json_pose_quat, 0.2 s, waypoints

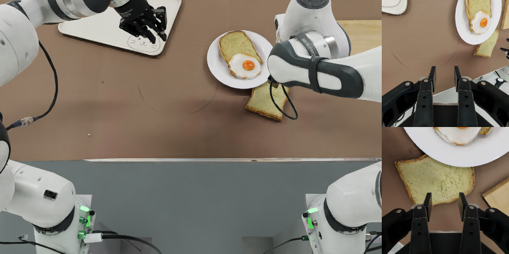R 364 -239 96, 1 0 -100, 79 -61 1, 40. L 416 110 229, -7 -43 -90, -7 -90 43, 31. Camera -211 16 1063, 40 1 -92, 0 -100 -1
{"right": {"position": [0.364, -0.239, 0.096], "rotation": [0.001, 0.899, 0.439, 0.006], "gripper": 0.040}, "left": {"position": [0.416, 0.110, 0.229], "rotation": [0.221, 0.974, -0.041, -0.026], "gripper": 0.031}}

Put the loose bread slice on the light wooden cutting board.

{"right": {"position": [0.356, -0.231, 0.073], "rotation": [-0.008, 0.890, 0.455, 0.014]}, "left": {"position": [0.401, 0.081, 0.215], "rotation": [0.245, 0.969, -0.030, -0.018], "gripper": 0.030}}
